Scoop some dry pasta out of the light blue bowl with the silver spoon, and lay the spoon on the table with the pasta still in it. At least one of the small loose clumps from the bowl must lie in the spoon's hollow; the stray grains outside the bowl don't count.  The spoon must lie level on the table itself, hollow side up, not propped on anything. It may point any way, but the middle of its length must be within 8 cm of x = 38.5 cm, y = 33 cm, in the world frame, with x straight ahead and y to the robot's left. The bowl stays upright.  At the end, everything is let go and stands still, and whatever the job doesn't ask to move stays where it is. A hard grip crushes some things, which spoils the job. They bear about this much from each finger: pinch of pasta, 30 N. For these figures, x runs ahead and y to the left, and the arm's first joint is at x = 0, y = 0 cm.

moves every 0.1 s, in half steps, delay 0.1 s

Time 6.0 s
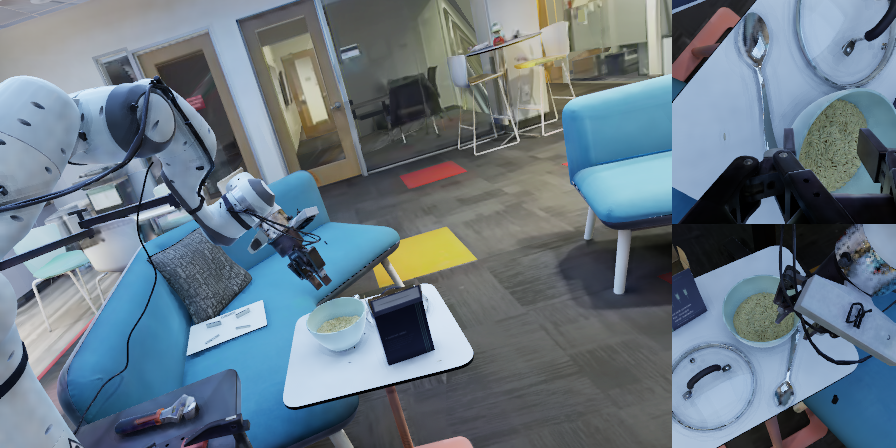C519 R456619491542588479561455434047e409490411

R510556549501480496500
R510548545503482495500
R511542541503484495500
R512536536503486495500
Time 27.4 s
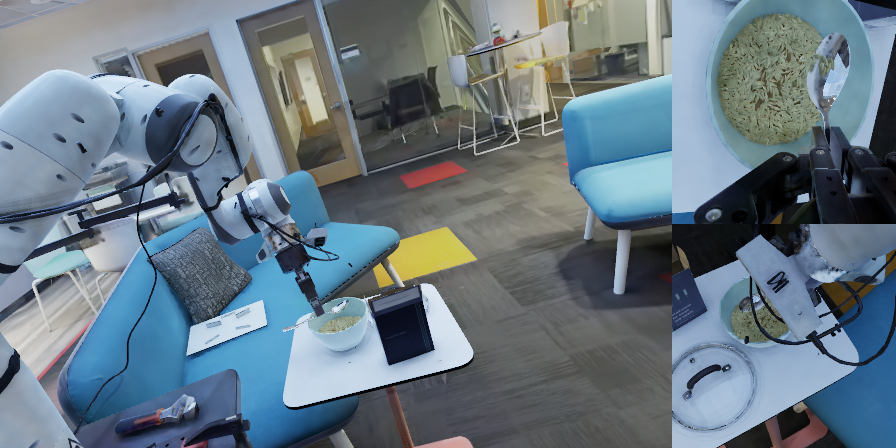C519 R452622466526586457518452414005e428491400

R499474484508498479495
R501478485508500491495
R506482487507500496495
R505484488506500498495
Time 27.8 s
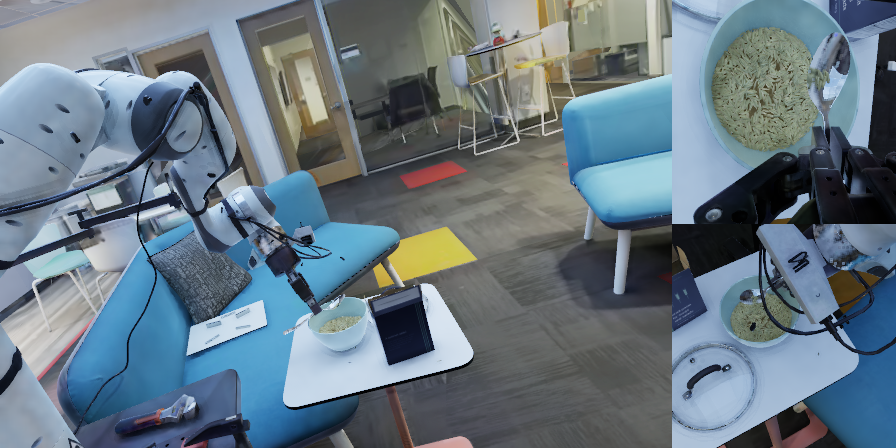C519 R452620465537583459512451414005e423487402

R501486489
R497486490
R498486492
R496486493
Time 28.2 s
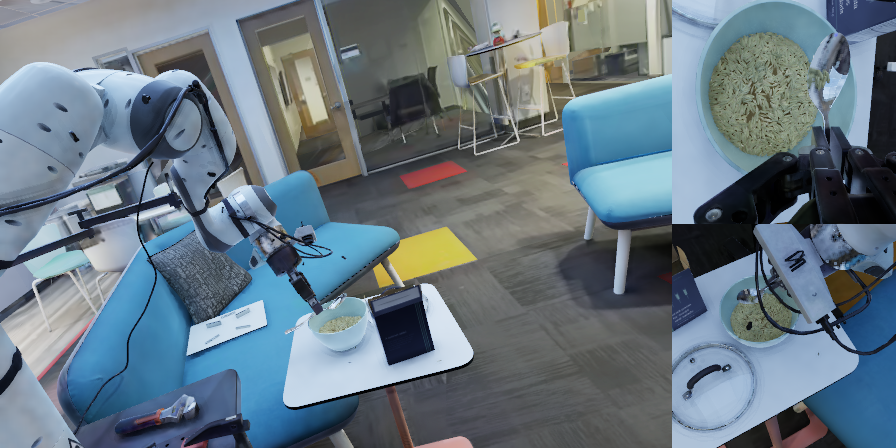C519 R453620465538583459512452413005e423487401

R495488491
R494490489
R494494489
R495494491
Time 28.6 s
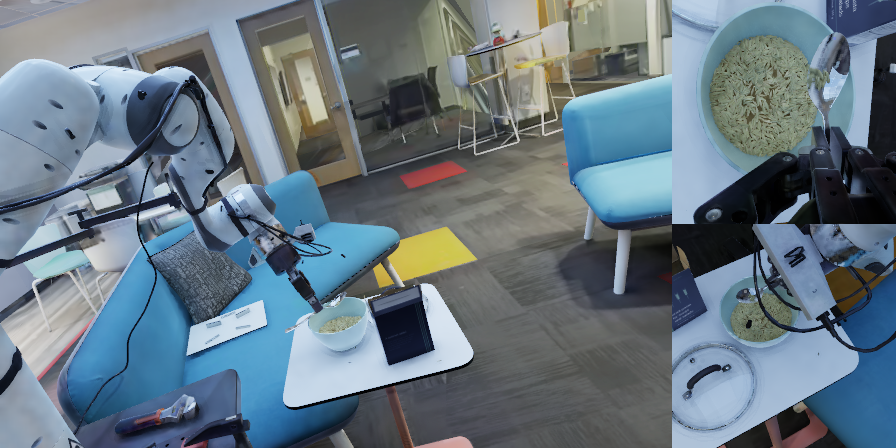C519 R453619465538583460512453413005e423485401

R494494494
R494496496
R494496496
R494496496
R494496496
R494496496
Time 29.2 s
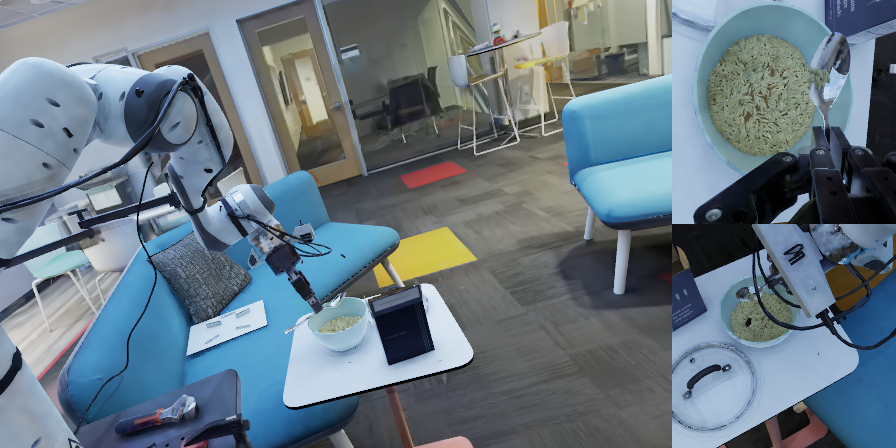C519 R453619464538583460512453413005e423485401

R496496495
R497496497
R497498497
hold
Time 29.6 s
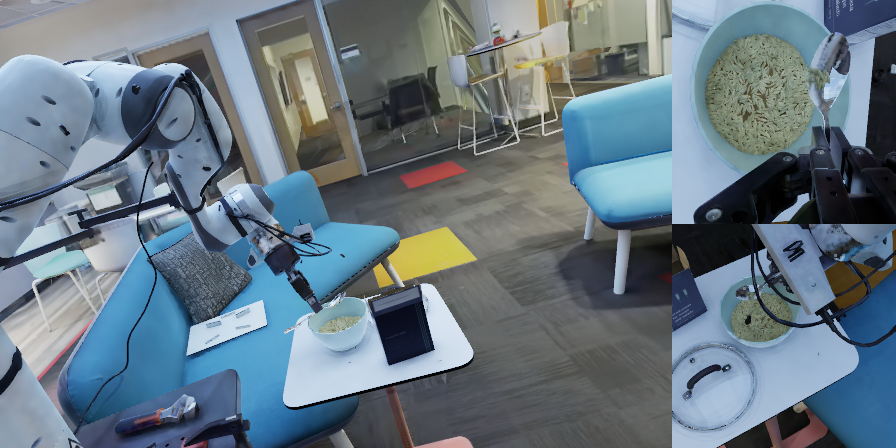C519 R453619464538584461512453412005e423484400

hold
R496502501
R496502501
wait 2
R497496497500508500495
R496490493500514500495
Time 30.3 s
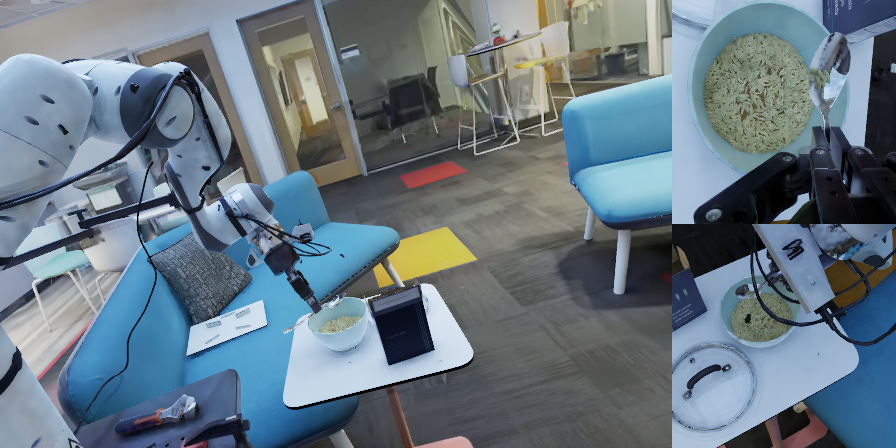C519 R452618463538584461512453412005e423483400

R495484485498526501495
R495478478499536503495
R498474473497546503495
R501472470497552503495
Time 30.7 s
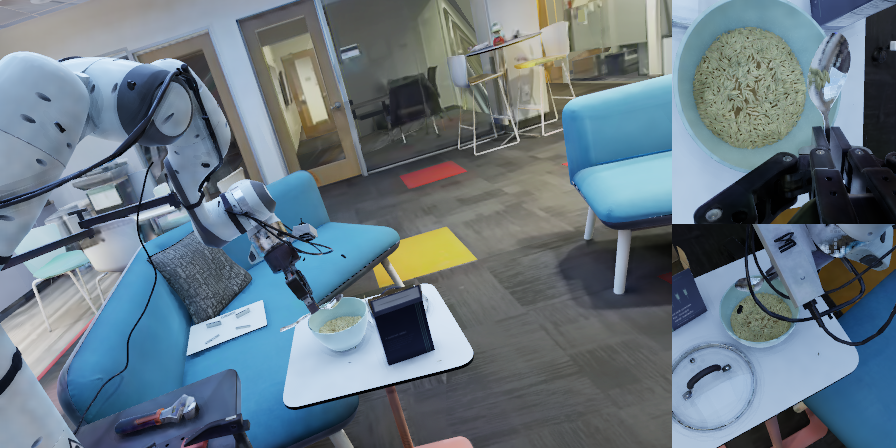C519 R451617461532585457501455411005e423482399

R501476470497556503495
R500480473495556504495
R498482473495556504495
R496484476495556504495
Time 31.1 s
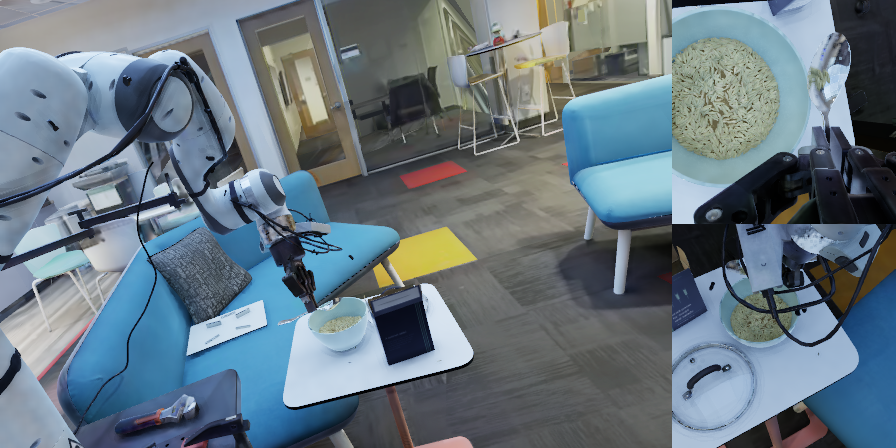C519 R451614457518585451477455413005e424481397

R496486476495558504495
R496488476496558506495
R496488476497556505495
R496490476497556505495
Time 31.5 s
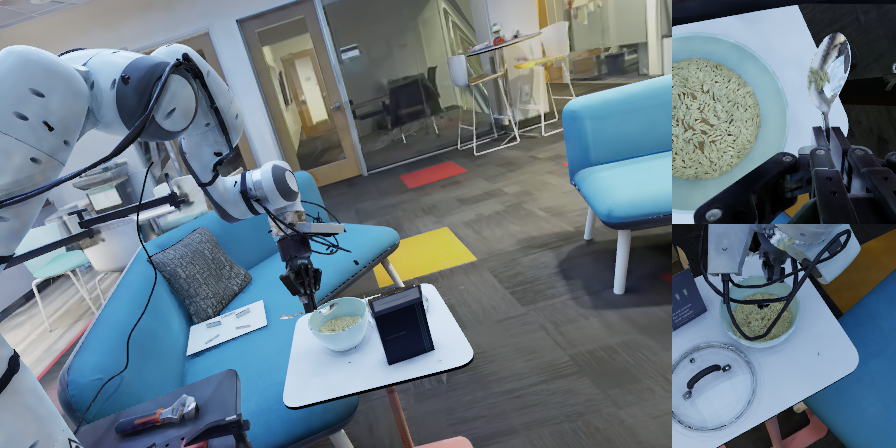C519 R450612453500586449451456425005e428481395

R495490477497556505495
R495488477497556505495
R495488477497556505495
R495488477498556507495
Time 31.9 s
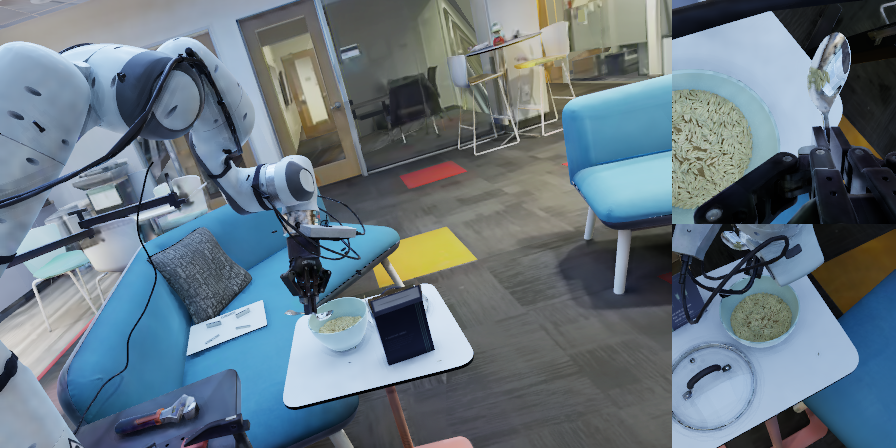C519 R450611450486586451434455440005e431481392

R492490475500554506495
R491492473501554504495
R492496475501554504495
R490496476503554503495
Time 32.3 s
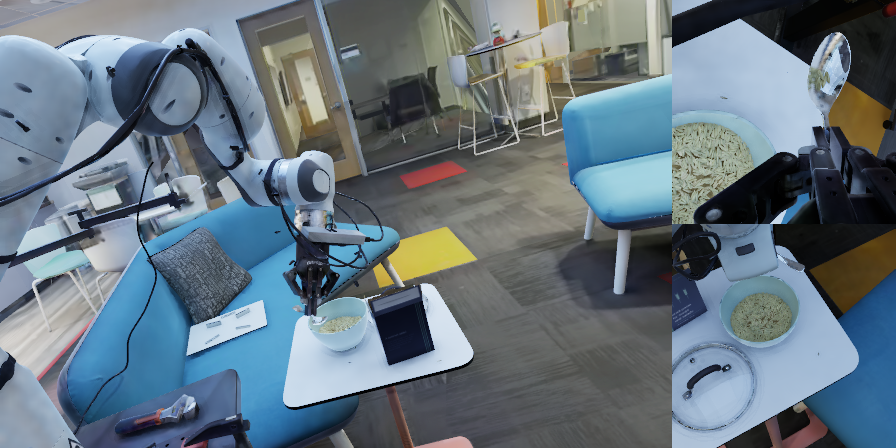C519 R450611447471586458420454461005e434479387

R490496476503554503495
R490498476503554501495
R490498476503554501495
R490498476503554501495
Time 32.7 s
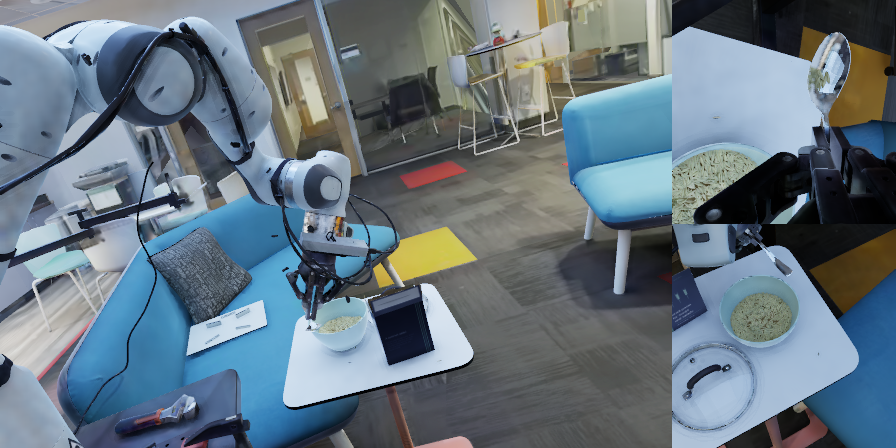C519 R450611444460586469412454486005e436476381

R490498476503554501495
R490498476503552501495
R491500478503552501495
R491502478503552501495
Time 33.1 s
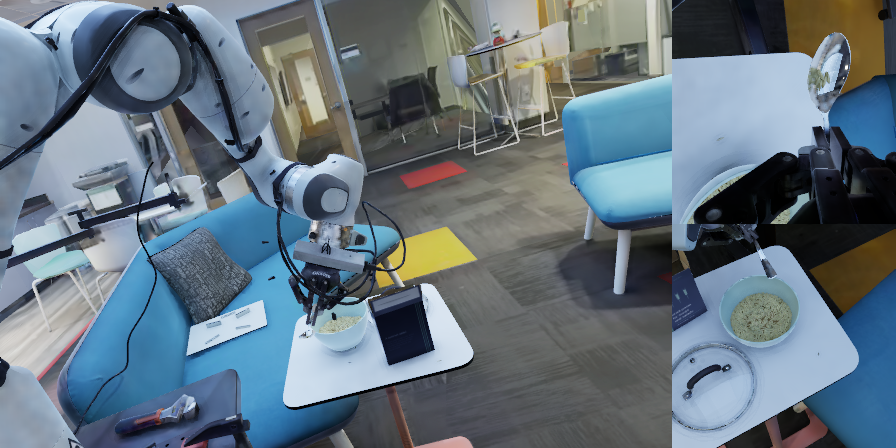C519 R450612441453587484412454511005e437473375

R491504480503552501495
R491504480503552501495
R490506482502552499495e491474471
R491508484502552499495e491474473
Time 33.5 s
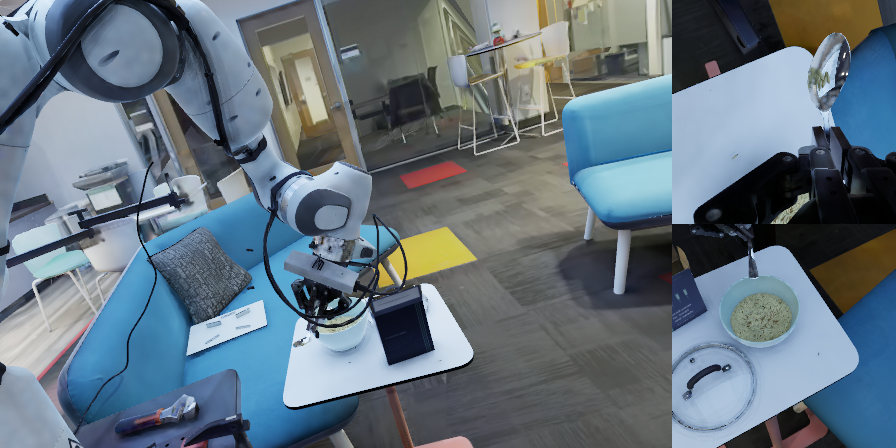C519 R451614438451587499418454535005e438469370

R489510487502552499495
R490510489502552499495
R490512489502552499495
R489514493504550501495
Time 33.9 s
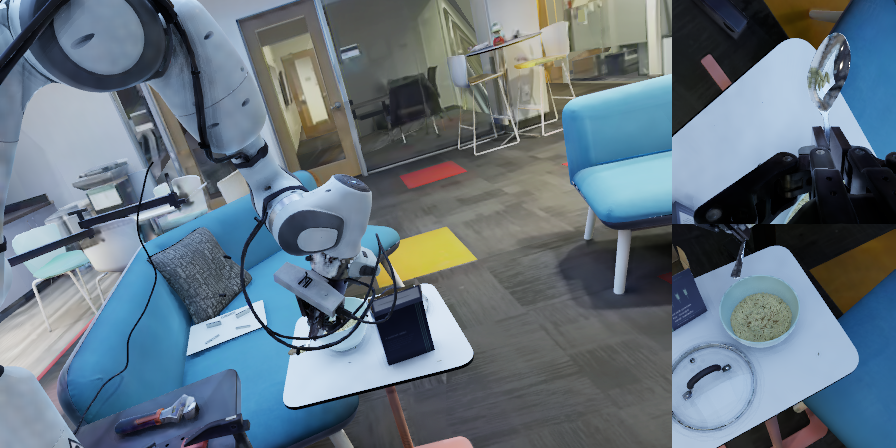C519 R452617435454588514431455557005e437467366

R487516498504550501495
R487518504504550501495
R488526508504550501495
R488536514505548503495
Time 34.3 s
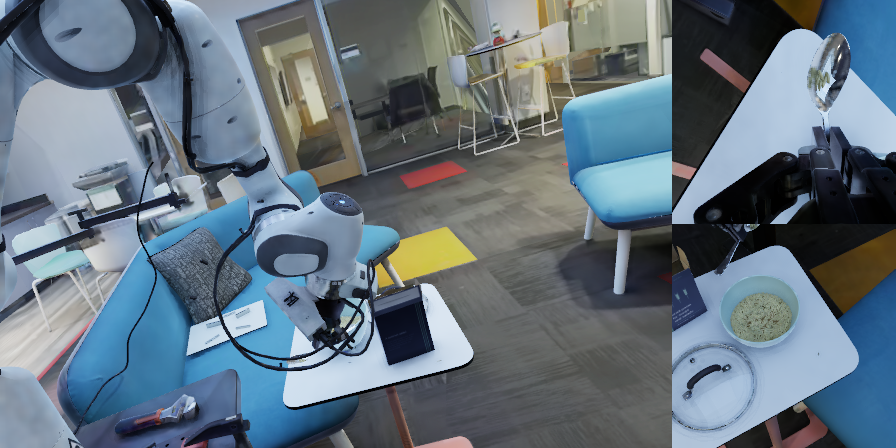C519 R452621431463589526449457574005e438467363

R487556525506532504495
R488568533508516506495
R490572541508506506495
R492562547509502508495
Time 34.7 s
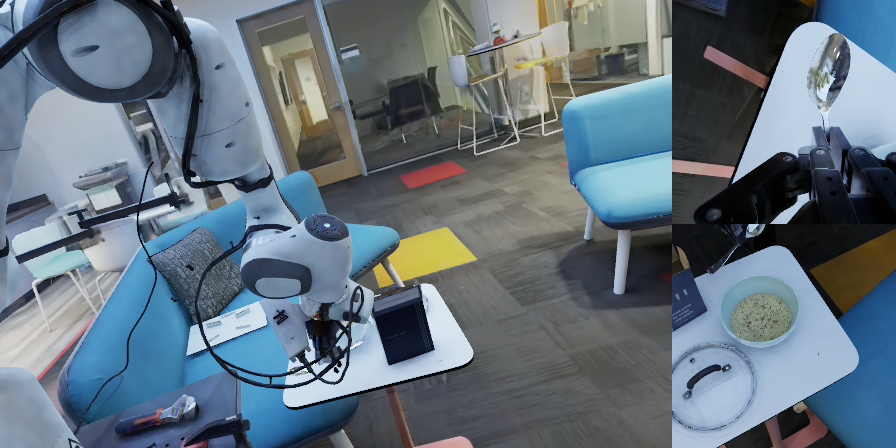C519 R452628428469590531462459583005e442470362

R498552551511500507495
R499546551510498505495
R501540548509496503495
R500536546509494503495
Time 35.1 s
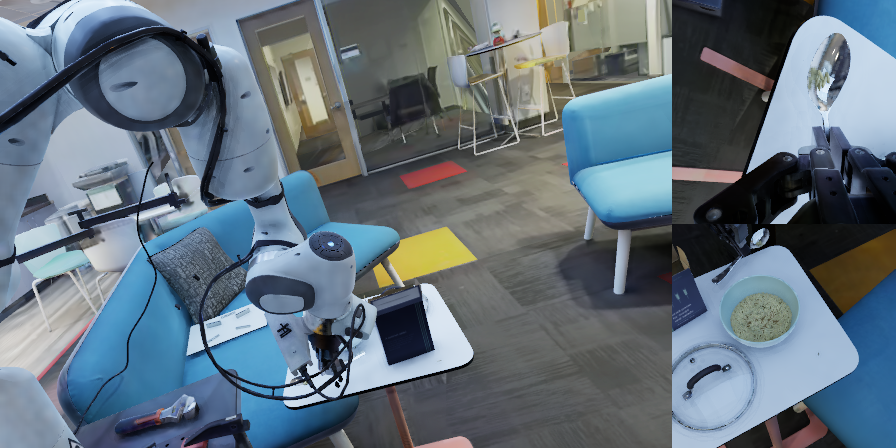C519 R451635430469589533465458584005e446477363

R498534545508494504495
R496526541508492504495
R496526539508492504495
R496528539507492502495
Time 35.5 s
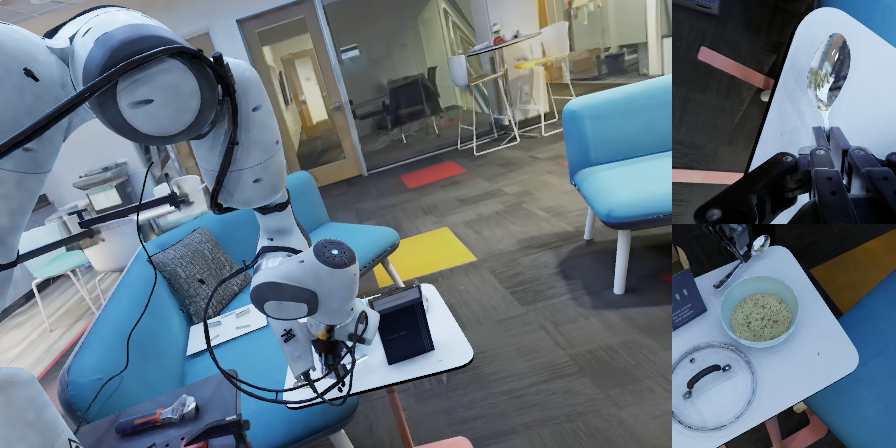C519 R452638431469589533466457584005e448481363

R497530537507492502495
R495528537507492502495
R495522535507492502495
R495518535507492502495
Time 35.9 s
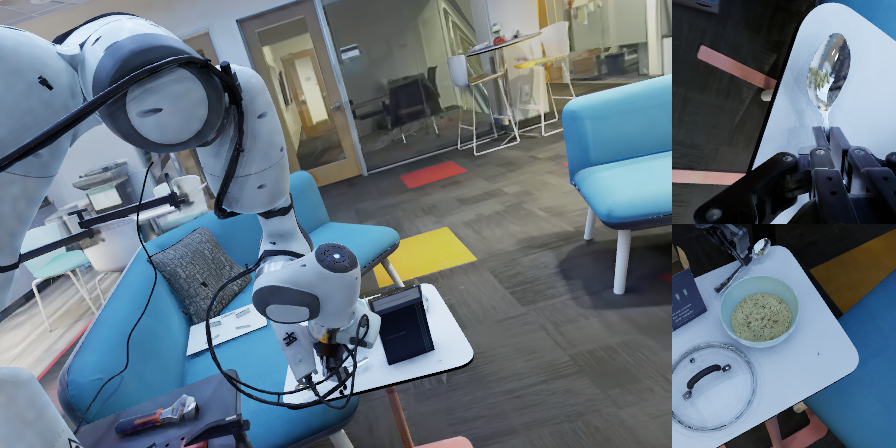C519 R452640431469589533466457584005e449482364

R495514535507492502495
R495512535508492504495
R494512533508492504495
R494512533508492504495
R494510533508492504495
R494510533508492504495
R494510533508492504495
R494510533508492504495
R493510532508492504495
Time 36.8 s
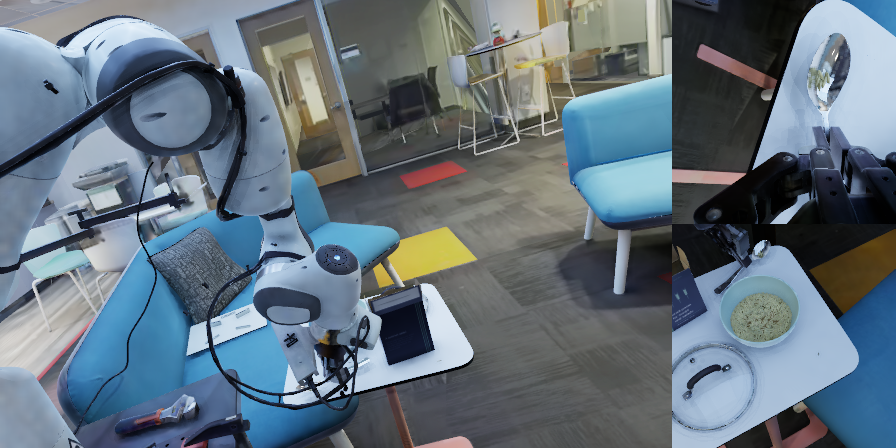C519 R452641432469589534466457583005e450484364

R491510530508492504495
R491506524506494504495
R492502520504496505495
R493498517503496503495
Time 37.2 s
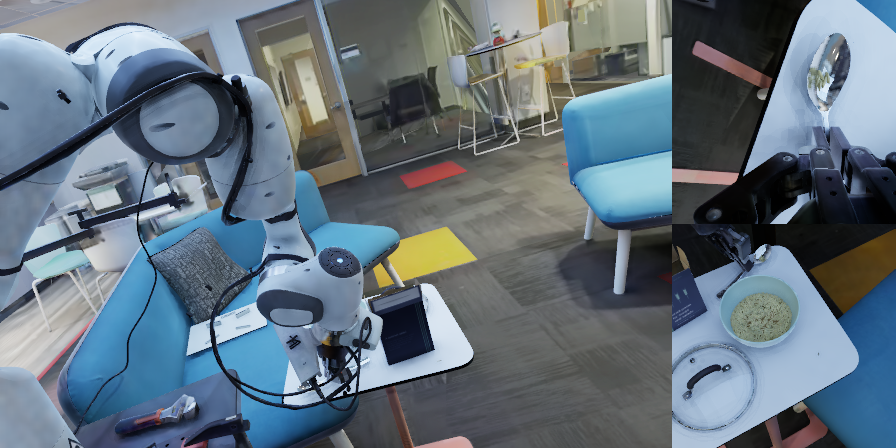C519 R452642434469589534464456582005e450485365

R492496515503496503495
R492496515503496503495
R492496513503496503495
R492496513503496503495
R492496513503496503495
R492496513503496503495
R492496513503496503495
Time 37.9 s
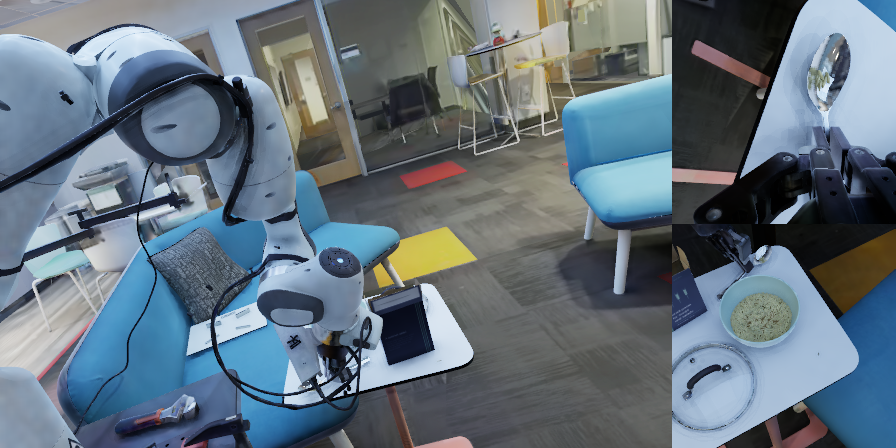C519 R452642434469589534464456582005e450486365

R492496513
R495498510
R497500505
hold
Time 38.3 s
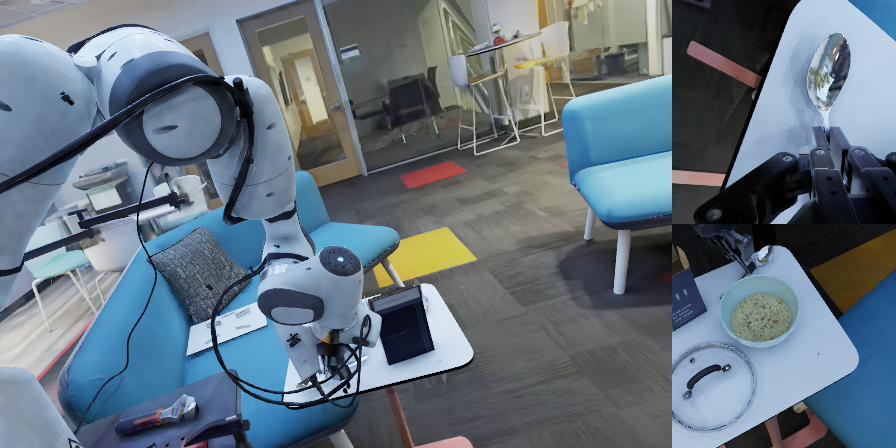C519 R451642436468588535463454581005e450486365

hold
R499504498
R499508498
R499510498
R501510497
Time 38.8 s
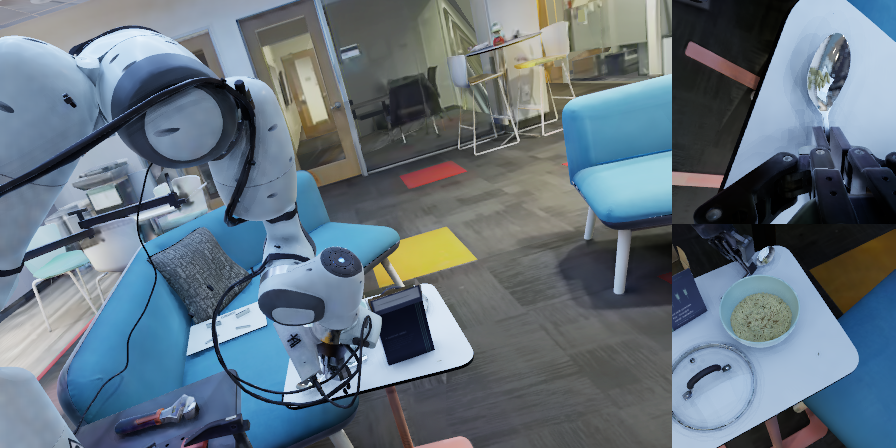C519 R451642436467588535463454581005e451486365

R503510497
R503508497
R505504496500500500514
R505500496500500500507
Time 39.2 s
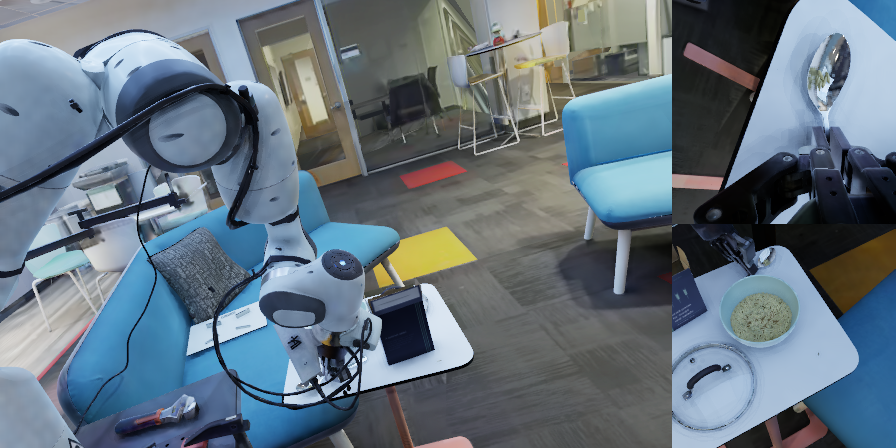C519 R451643436467587535464454581006e451487365

R507488489500500500515
R509476482500500500506
R507454483500500500507
R507432483
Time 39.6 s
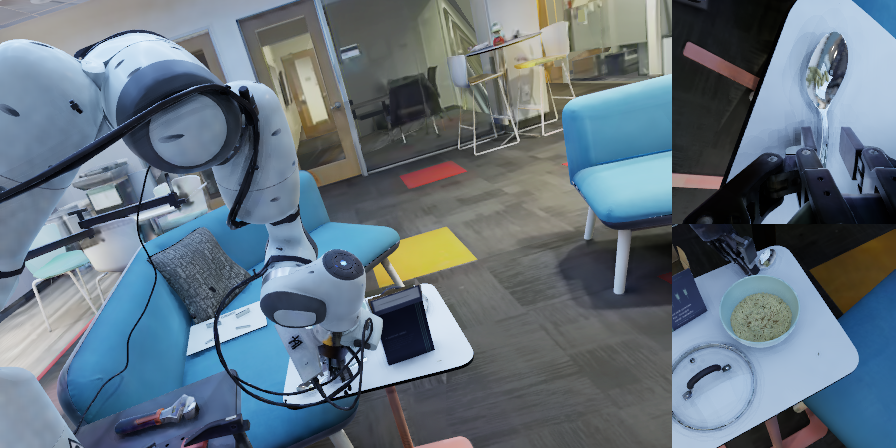C519 R451643436467587535464453581021e451487365

R501400485
R496378482
R491368480
R490368476494504500500
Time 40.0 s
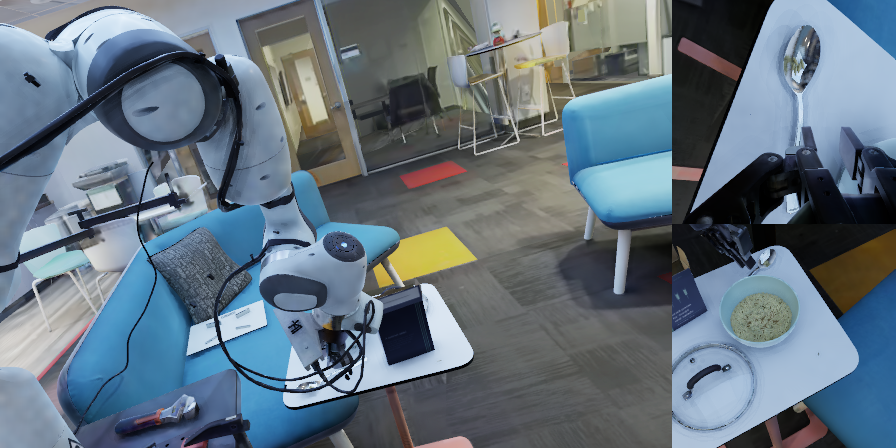C519 R453633438466587537462452579021e448479362

R489402472494504500500
R487438473494506500500
R487466473494506500500
R486484477496506501500
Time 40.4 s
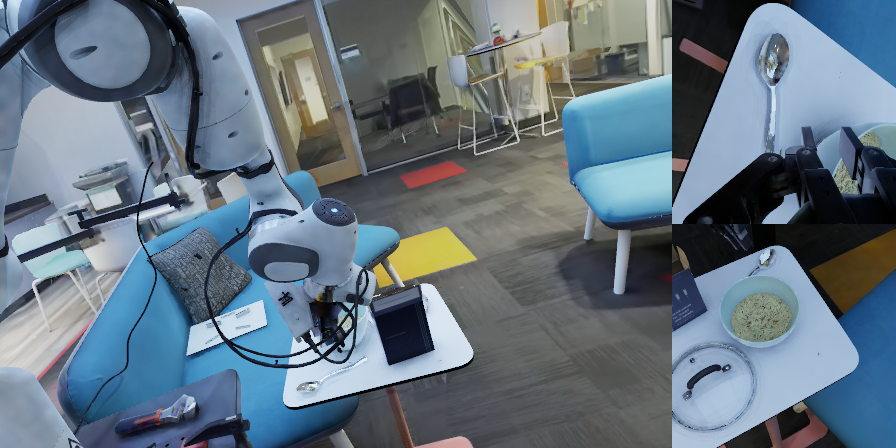C519 R453620437467587535461453579021e441468361

R490488482496506501500
R493488485498506501500
R496488487498506501500
R496488487498506501500
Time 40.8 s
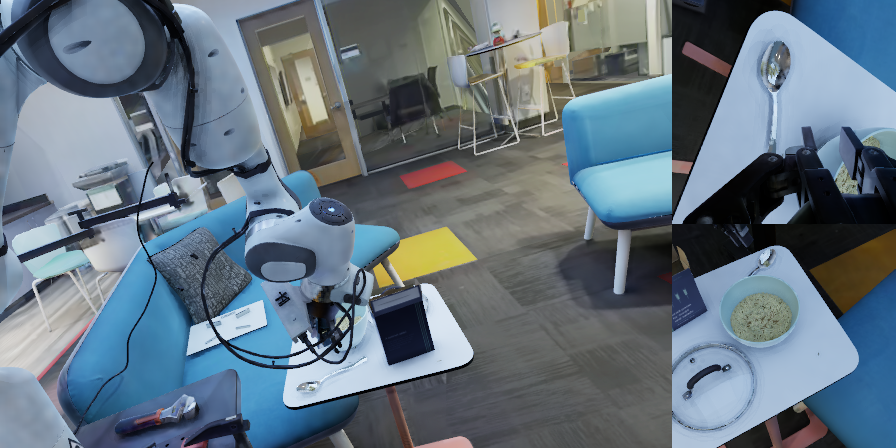C519 R452620436466587535461453580021e440468360

R496486487498506501500
R496486487498506501500
R496486487498506501500
R496486489498506501500
R496486489498506501500
R496488489
R497488490
R497488490
